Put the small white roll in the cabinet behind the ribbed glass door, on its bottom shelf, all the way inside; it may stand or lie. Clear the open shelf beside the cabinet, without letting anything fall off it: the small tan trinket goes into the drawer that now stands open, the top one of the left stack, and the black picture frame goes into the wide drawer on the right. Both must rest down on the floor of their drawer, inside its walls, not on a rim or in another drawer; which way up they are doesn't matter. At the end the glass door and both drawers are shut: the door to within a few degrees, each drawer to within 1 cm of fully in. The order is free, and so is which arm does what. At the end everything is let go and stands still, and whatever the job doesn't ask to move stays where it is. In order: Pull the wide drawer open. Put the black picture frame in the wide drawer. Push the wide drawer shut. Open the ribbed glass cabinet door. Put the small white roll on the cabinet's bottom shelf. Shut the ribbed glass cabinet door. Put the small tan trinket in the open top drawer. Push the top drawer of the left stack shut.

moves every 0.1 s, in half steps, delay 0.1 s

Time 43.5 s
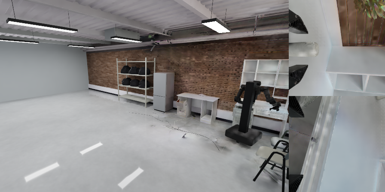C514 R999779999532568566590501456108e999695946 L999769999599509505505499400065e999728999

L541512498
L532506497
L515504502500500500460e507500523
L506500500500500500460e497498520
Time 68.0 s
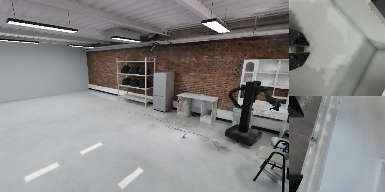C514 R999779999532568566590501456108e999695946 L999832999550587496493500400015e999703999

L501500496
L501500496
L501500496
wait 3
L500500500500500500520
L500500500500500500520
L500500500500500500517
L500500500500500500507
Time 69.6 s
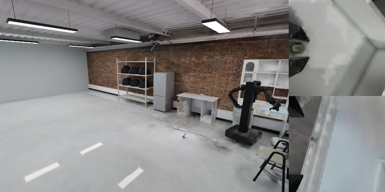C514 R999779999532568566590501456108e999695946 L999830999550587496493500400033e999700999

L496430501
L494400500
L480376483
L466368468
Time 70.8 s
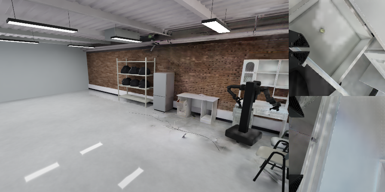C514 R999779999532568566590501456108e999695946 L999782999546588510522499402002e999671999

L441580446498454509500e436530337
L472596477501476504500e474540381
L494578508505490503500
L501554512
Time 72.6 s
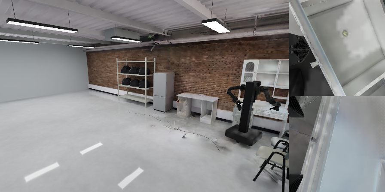C514 R999779999532568566590501456108e999695946 L999800999538591515538499407000e999679999

L580496589505500494500e514508533
L579494587e515508529
L577494586
L578494588505500494500
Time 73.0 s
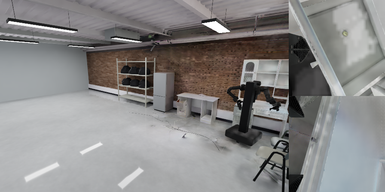C514 R999779999532568566590501456108e999695946 L999801999539591515538499407000e999681999

L580494589505500494500
L575494585
L571492581
L556492563
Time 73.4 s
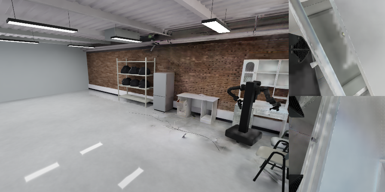C514 R999779999532568566590501456108e999695946 L999801999539591515538499407000e999684999

L542492546e507512504
L529496529e504510499
L521496521
L519496522
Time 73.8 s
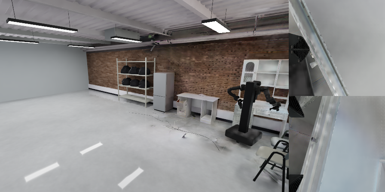C514 R999779999532568566590501456108e999695946 L999800999540590516538500407000e999686999

L519496522
L518496520
L515496516
L512496513
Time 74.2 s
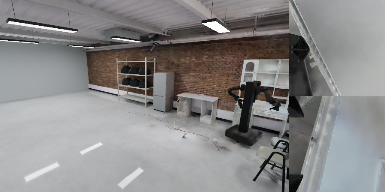C514 R999779999532568566590501456108e999695946 L999800999540590516538500407000e999687999

L510496512
L507496510
L507496508
L507496508
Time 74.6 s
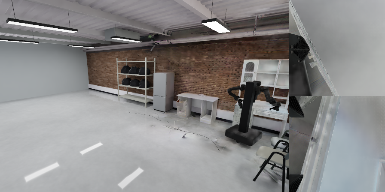C514 R999779999532568566590501456108e999695946 L999800999540590516538500407000e999687999

L506496507
L506496507
L506496507
L504498505
L503498503
L503498503
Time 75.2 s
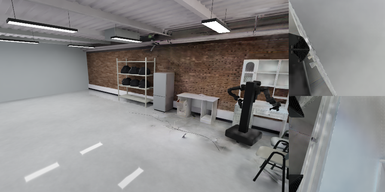C514 R999779999532568566590501456108e999695946 L999800999541590517538500407000e999686999

L491496492
L482492480
L457472452498500501521
L433456428497500503521
L436432429495500506540
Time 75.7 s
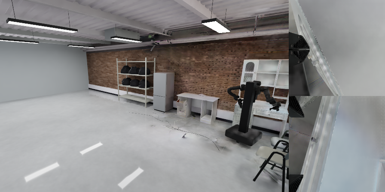C514 R999779999532568566590501456108e999695946 L999794999542589519538501408014e999680999

L448412444495500504540
L468428461496502501540e499432525
L472458469495502506540e496456507
L480482483497500505540
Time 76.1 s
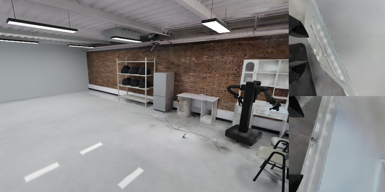C514 R999779999532568566590501456108e999695946 L999779999541589518538501408064e999668999

L488496489497502503540
L490504493499500502531
L492504494499500502519
L491504492499500502508
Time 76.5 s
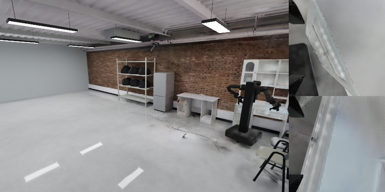C514 R999779999532568566590501456108e999695946 L999778999541589518538501408107e999666999

L491504492
L492502494
L496502499
hold
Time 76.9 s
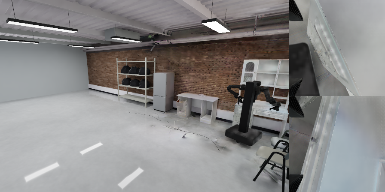C514 R999779999532568566590501456108e999695946 L999779999540590517538501407109e999666999

hold
hold
hold
hold
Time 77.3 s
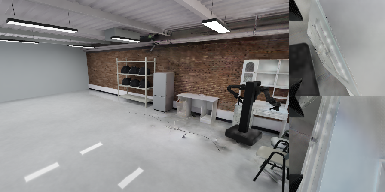C514 R999779999532568566590501456108e999695946 L999779999540590517538501407109e999666999

hold
hold
hold
hold
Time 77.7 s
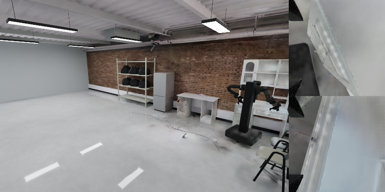C514 R999779999532568566590501456108e999695946 L999779999540590517538501407109e999666999

hold
hold
hold
hold
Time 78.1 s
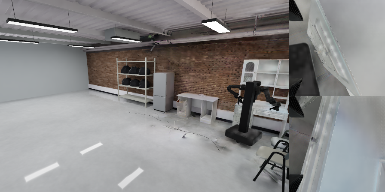C514 R999779999532568566590501456108e999695946 L999779999540590517538501407109e999666999

done
